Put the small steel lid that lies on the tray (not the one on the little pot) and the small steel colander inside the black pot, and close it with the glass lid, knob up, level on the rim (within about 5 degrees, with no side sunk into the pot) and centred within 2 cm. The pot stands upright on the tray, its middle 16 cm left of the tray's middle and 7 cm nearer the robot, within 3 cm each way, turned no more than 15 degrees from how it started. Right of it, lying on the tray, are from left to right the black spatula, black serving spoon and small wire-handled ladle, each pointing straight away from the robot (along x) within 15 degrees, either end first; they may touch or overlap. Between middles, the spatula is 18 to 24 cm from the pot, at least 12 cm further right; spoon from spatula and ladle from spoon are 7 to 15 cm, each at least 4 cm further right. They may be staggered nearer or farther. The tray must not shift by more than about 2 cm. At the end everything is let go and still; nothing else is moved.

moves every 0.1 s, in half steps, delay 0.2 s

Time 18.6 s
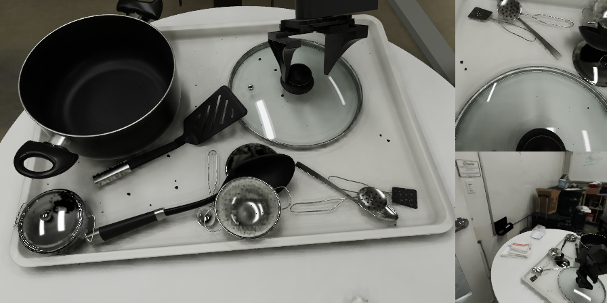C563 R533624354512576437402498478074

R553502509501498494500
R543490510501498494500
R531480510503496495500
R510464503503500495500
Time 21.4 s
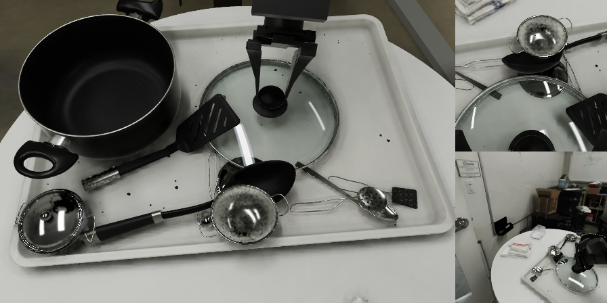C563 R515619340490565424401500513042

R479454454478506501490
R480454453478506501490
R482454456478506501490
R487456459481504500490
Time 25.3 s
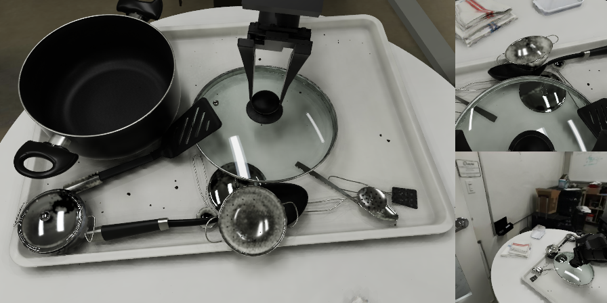C563 R513614334488560421401501516042

R497510512511502497490
R496512514511502497490
R496510514511502497490
R498510515511502497490
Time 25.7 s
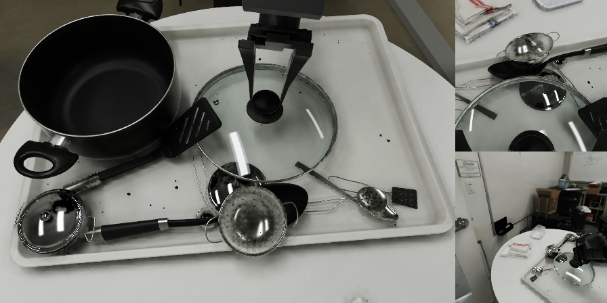C563 R513615334488562423401500515042

R500510519509502496490
R501508522507502497490
R502508527507504497490
R501510533505504499490
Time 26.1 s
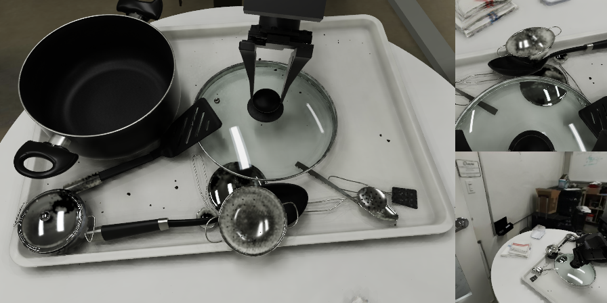C563 R513615335489564424401500514042

R498518541505504499490
R501524545507502500490
R511526547507500500490
R519524546505496499490
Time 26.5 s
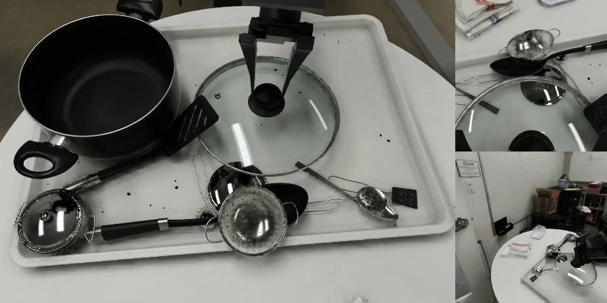C563 R513614337489564424401501515042

R534518549505492499490
R545512549503488499490
R555510548501484498490
R560514551501480498490
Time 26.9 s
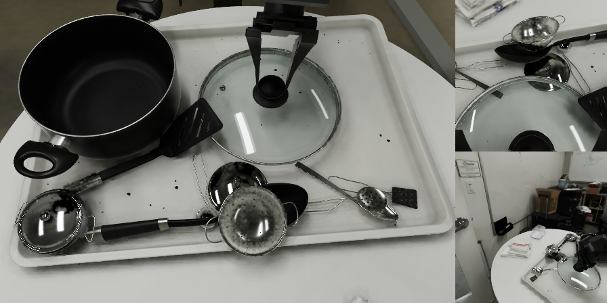C563 R517615343492566425401500511042

R558520552504482498490
R553524551505484499490
R548530548507490500490
R545530546506494501490
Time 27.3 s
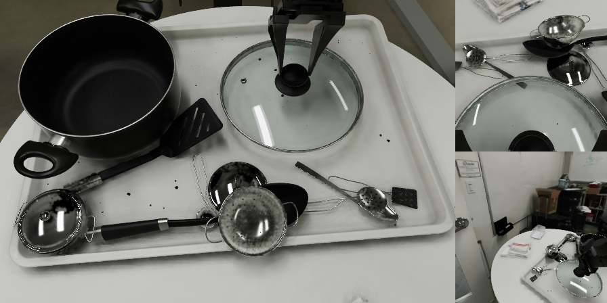C563 R527613348499565424400501502042

R528528538506498501490
R521532539
R513534536504504500490
R505536534506506501490
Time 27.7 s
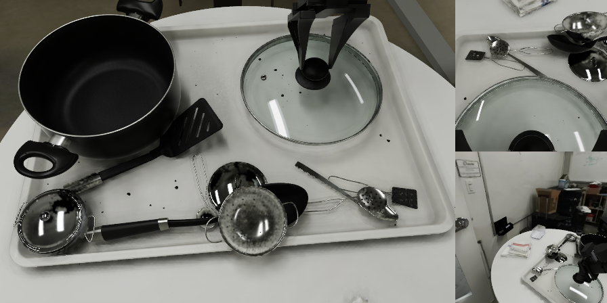C563 R535614351504565424400501496042

R501542533506508501490
R499546532506508501490
R496548530506508501490
R491556530508506502490
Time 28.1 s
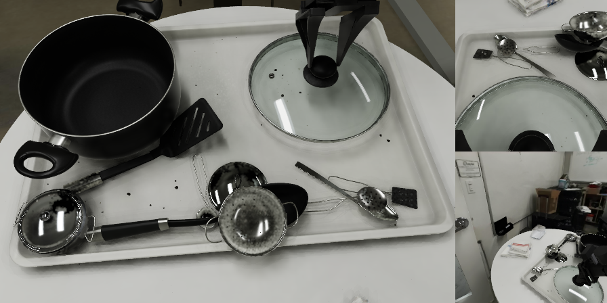C563 R538614352504564423400502496042

R487564532511506502490
R485570533511506502490
R485572533512506503490
R484576535512506503490
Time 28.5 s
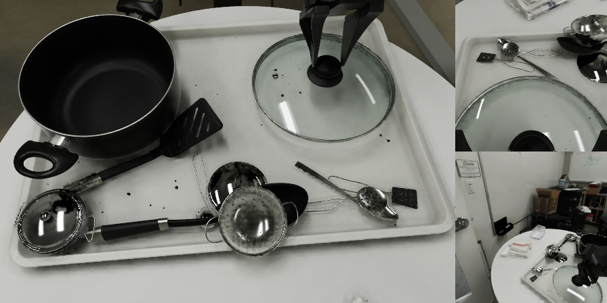C563 R539613351504563422400502496042

R483578536512506503490
R484578537514506504490
R483578539514506504490
R483578539514506504490
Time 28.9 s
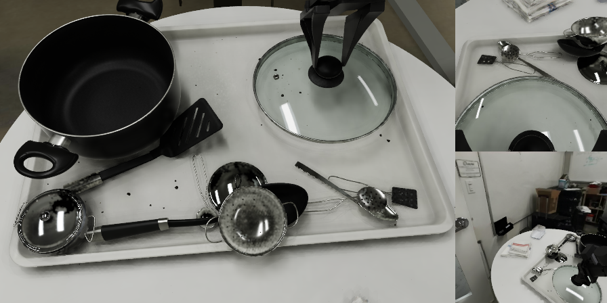C563 R539613350505562422400503496042

R482578538514506504490
R482578538514506504490
R483574539516504505490
R484558537513504506490
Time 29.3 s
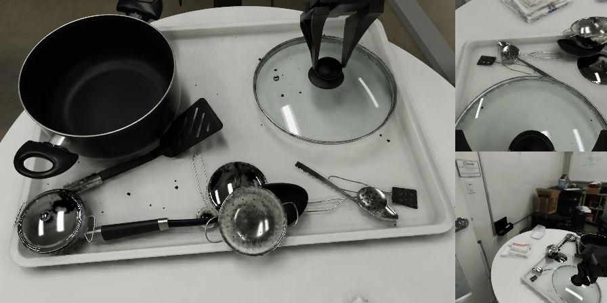C563 R539615351504562422400503497042

R490534524510502503490
R497514512
R498512511
R498512511
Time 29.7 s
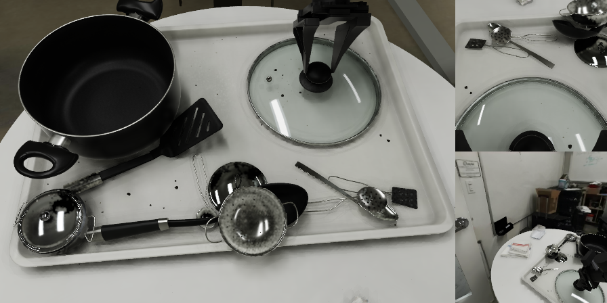C563 R537621354501565424400501499042

R499512509
R499512509
R499512509
R499512509
R499512509
R499512509
R499512509
R498512508
R498510508
R498510508
R499510509
R498510508504500500533
R498510508504500500533
R498508508503500502527
R496498502501496505506
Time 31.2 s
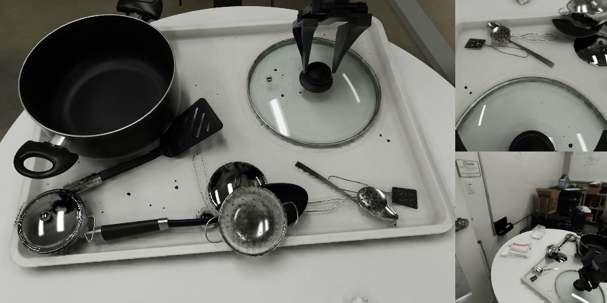C563 R538622355502566425400504500068

R496494500500496507500
R493494500500496507500
R496494500500496507500
R496488500499496506500
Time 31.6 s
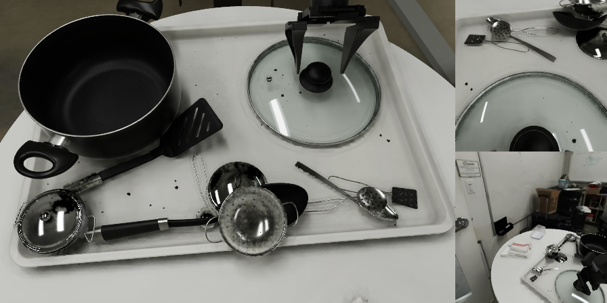C563 R538623355502567426400504500074

R497482501
R499464502
R500448504
R500420500
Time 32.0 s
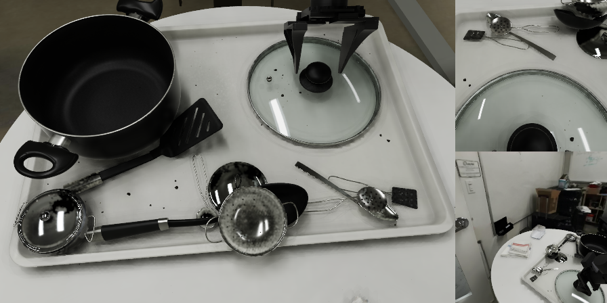C563 R537624357502569427400501499074

R501398491491500499500
R498394480489496503500
R493402477490492508500
R482430475493484519500
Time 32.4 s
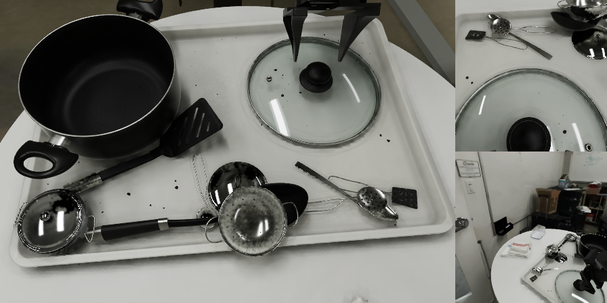C563 R537613357502567426400500497074

R476448474495476527500
R468458464494470534500
R467454454491466534500
R471452447488464535500
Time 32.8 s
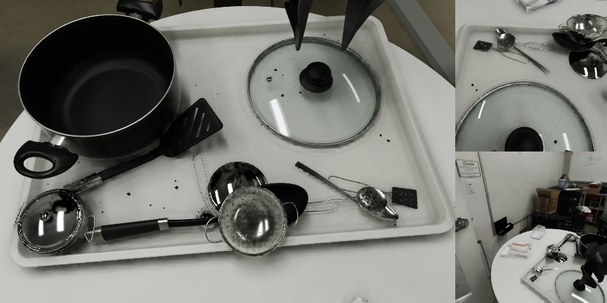C563 R534609356502568426401490488074

R475454445487460537500
R478458447486460538500
R476464450488458539500
R474470451489460540500
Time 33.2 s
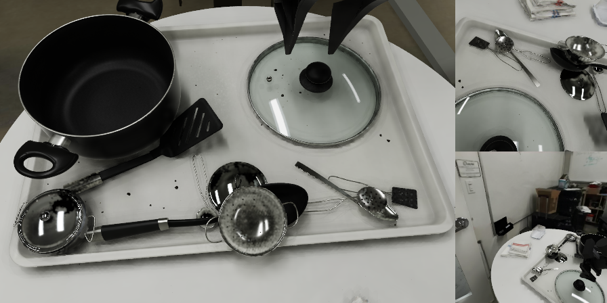C563 R528604349503565424409470470074

R472472450490460539500
R472476450490460539500
R471484455492460540500
R472494457493460542460
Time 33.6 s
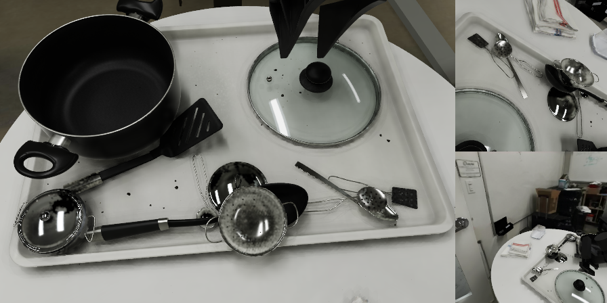C563 R524600343505563422421454458074

R473498456493458542460
R471500452491458541472
R469498446491458541494
R469496444489460540509
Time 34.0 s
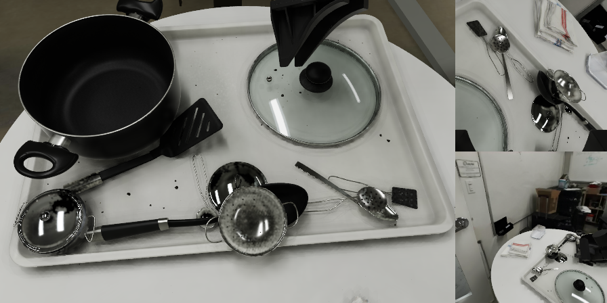C563 R519600338507563423441440446023

R471496440489458540500
R472496443489458540500
R473498444489458540500
R471502447492458540500
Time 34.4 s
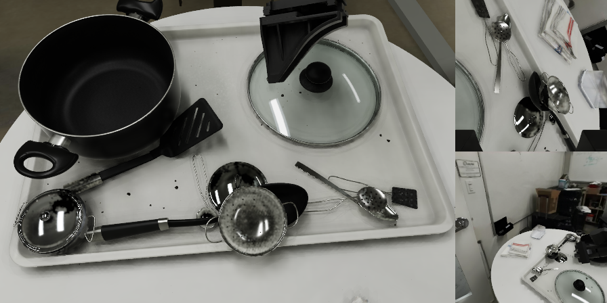C563 R513600331510562422465429439033

R471504447492458540500
R472504450492458540500
R471506452494458541500
R473508453494460541500
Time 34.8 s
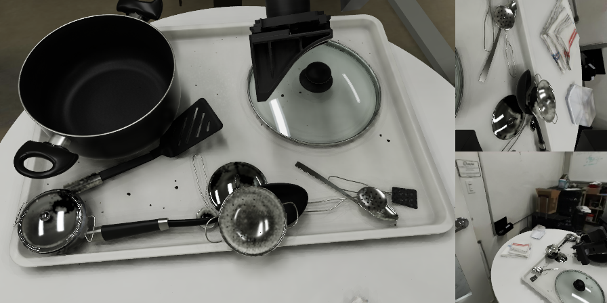C563 R508601323513561422491423437033

R475510452494460541500
R480516455495466535500
R486522461498472527500
R493524470499480518500
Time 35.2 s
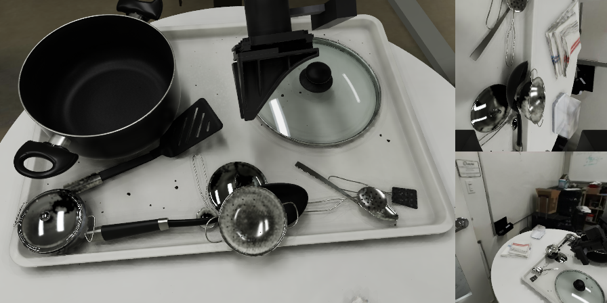C563 R503601315515561423516421441033

R497524477500486512500
R500522481500490507500
R500518481500494504500
R497516482
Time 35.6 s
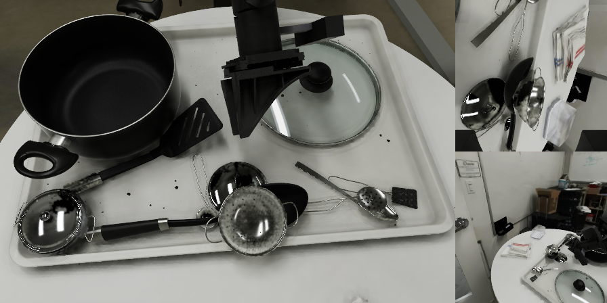C563 R502604311517562424527423443033

R495516485
R495516485
R495518485
R496514488
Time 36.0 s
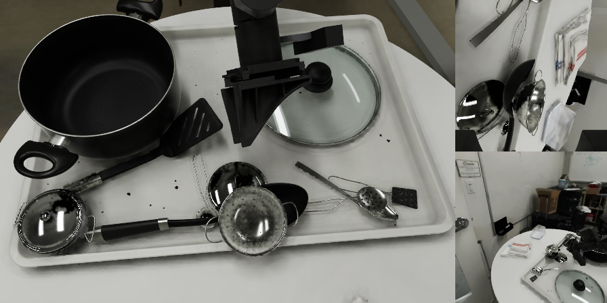C563 R502606309517562424528423443033

R495512492
R495508497
R496506495
R496506495
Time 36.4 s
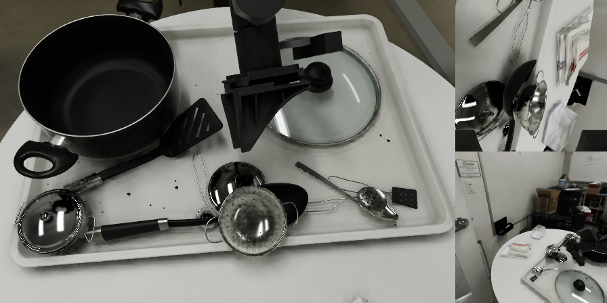C563 R502607309517563424528423443033

R496506495
R495506497
R497504498
hold
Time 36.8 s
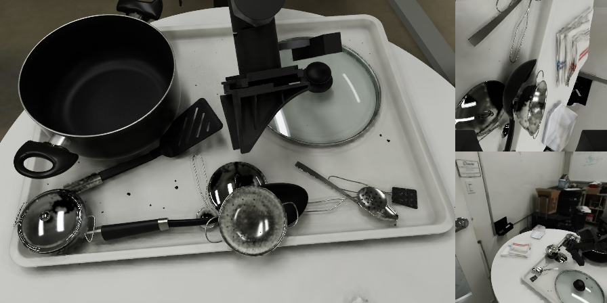C563 R502607308517562424528423443033

hold
hold
hold
hold
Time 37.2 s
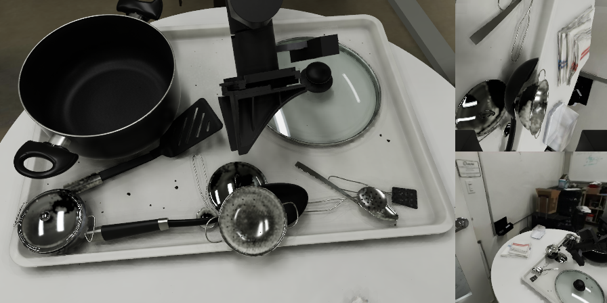C563 R501608308517562424528423443033

hold
R503506495
R503510490
R506520483502500501500
R508530479
R509536477506502501500
R507538481506504501500
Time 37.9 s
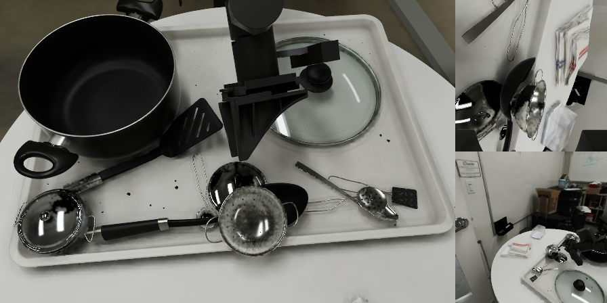C563 R502609304517561423528422444033

R505530491509504501500
R506530494509504501500
R509526494506504501500
R509520494
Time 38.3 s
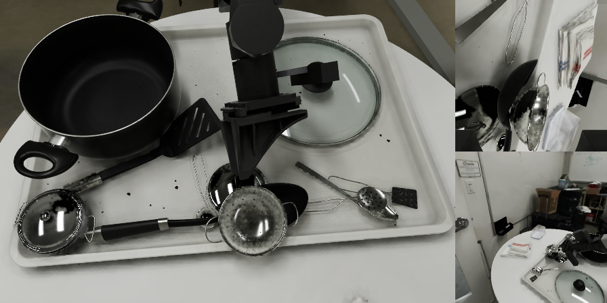C563 R502613301517562424528423443033

R509522496506502501500
R508524498506502501500
R507516497
R507518500
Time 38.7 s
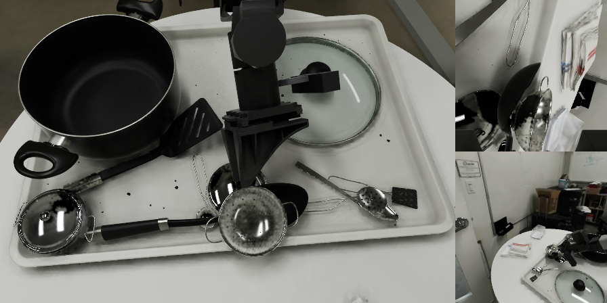C563 R502615298517563424528423443033

R508518498
R508516498
R507516500
R508516502
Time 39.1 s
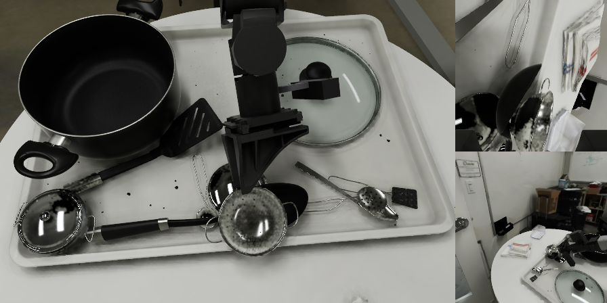C563 R503616297517562424528423443033

R506512501
R507510504
R506510506
R506508506
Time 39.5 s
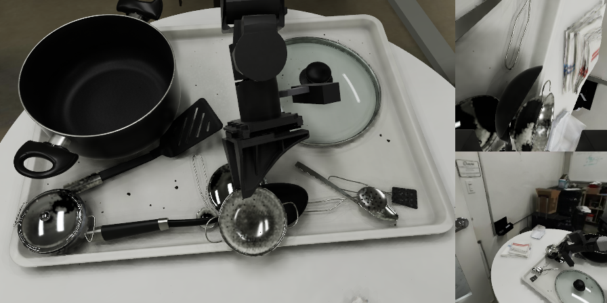C563 R503617296517563424528423442033

R507506504
R507506504
R503506502
R499504502
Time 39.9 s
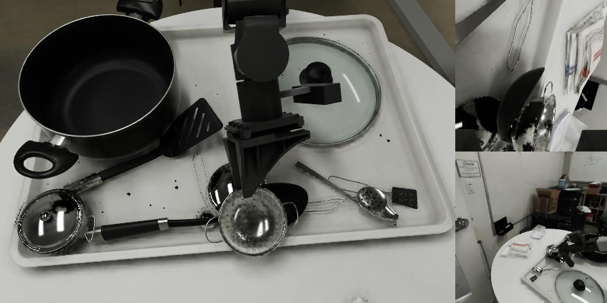C563 R504618297516564425529424442033

R495504501
R495500501
R496498500
hold
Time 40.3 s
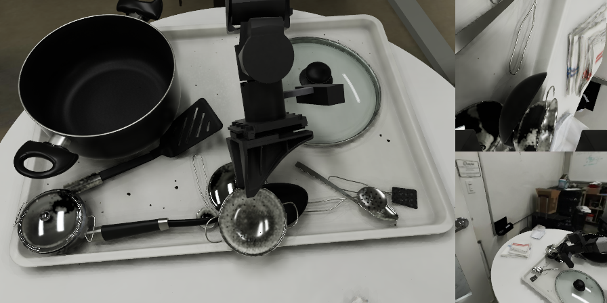C563 R504618297516564425529424441033

hold
R498498499500500500467
R498500499500500500467
R500498500500500500481
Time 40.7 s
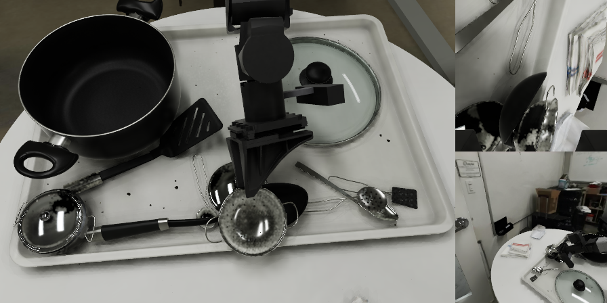C563 R504618297516564425528424441019

R499496497498500499495
R501496498
R502496497
R502496497
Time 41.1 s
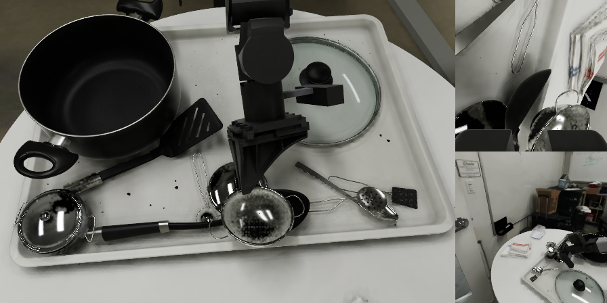C563 R504619297515565425528425440004

R501496498
R499496497
R499496497
R501496498
R501496498
R501496498
R499496497
R499496497
R501496498
R501496498
R501496498
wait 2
R500492500
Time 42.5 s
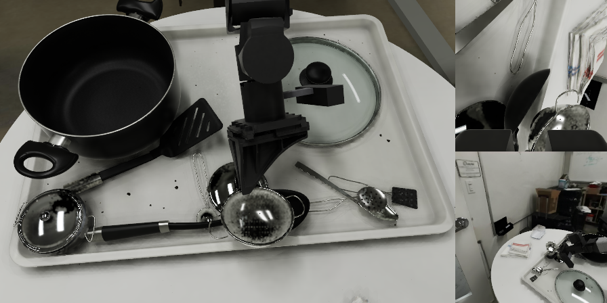C563 R504619297515564425528424441004

R500488500
R500470500
R501446498
R502410501
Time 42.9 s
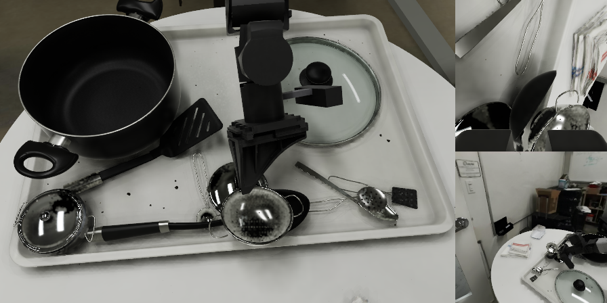C563 R504622299515566427528426439004

R501380505494502499496
R500356519495512497496
R501338526494520494496
R493340538498532492496
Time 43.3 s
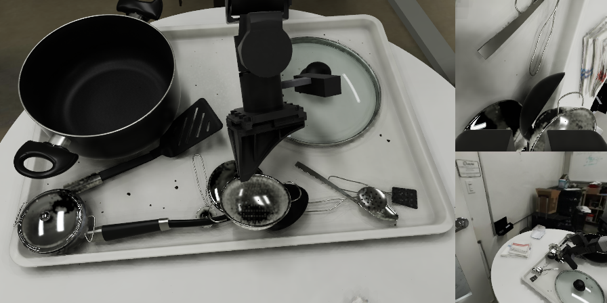C563 R503616306514571431526430433004

R488350547503538490496
R466388552509542489496
R443428559518542490496
R438464556519536493496
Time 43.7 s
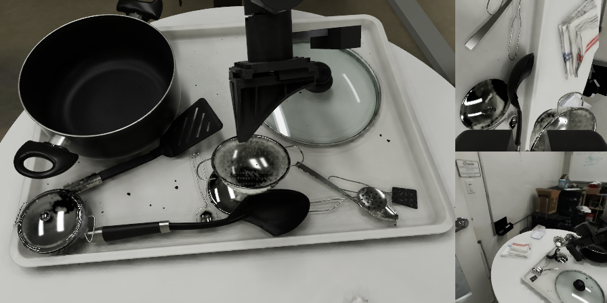C563 R501596312507571430511429430004

R428486561525536494496
R416490566525538494496
R420478559522534495496
R419462556520534494496
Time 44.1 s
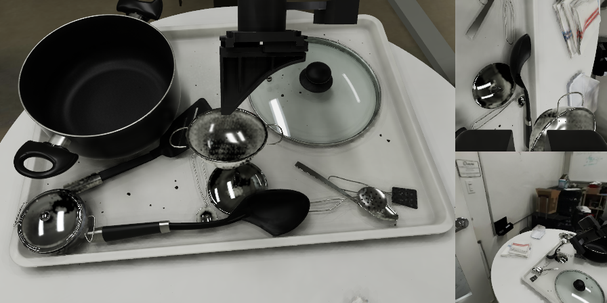C563 R492598320499578437496437422004

R418452553518536494496
R431450547515532495496
R429448548516532493496
R426446549516534493496
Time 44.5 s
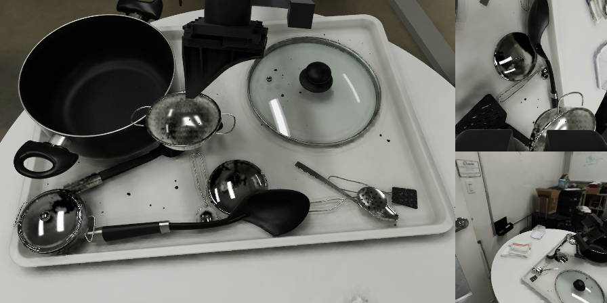C563 R480599328492584447481446418004

R432444543513532494496
R426440544513534494496
R424440548513534494496
R432440543512530496496
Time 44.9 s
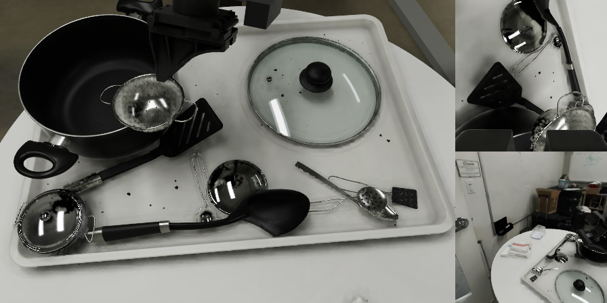C563 R470598335488589456466455418004

R429444548515532495496
R426448553518534494496
R435454549516530496496
R432470557520532494496
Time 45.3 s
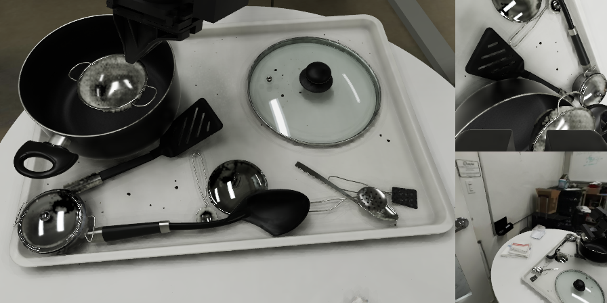C563 R460594339485592463453460421004

R431492571526532492496
R442506568527528491496
R451530566529526492496
R461546563527522493496
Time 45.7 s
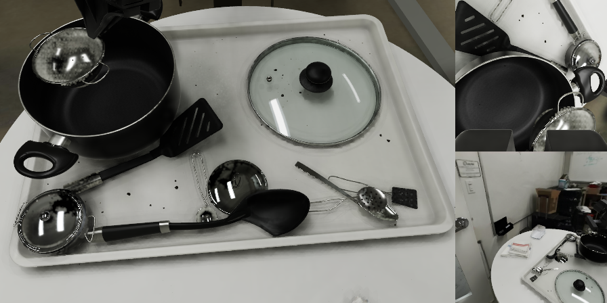C563 R447588345482593469439465429004

R480568549522514495496
R493580538518508497496
R499588525513504498496
R501596514509502501496
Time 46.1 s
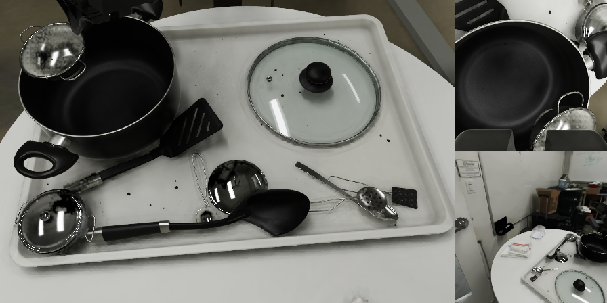C563 R443597350483596478433472431004

R498594508
R498582503
R496558500
R496544500
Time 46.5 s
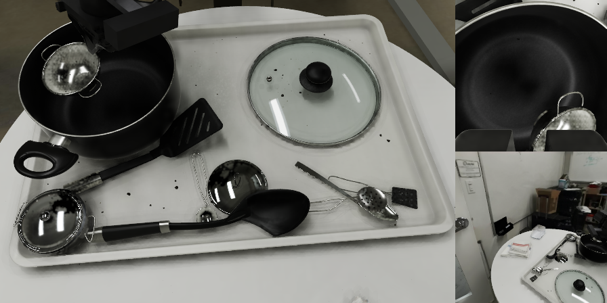C563 R444610352484597481432475431004

R496538500
R496538502
R499540506
R500540512
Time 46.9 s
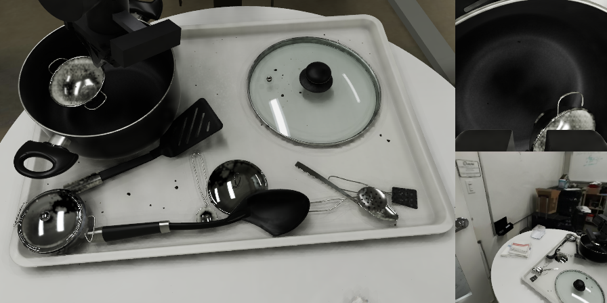C563 R443614351483596479432473432004

R500536512
R500532512
R498530511
R500528512
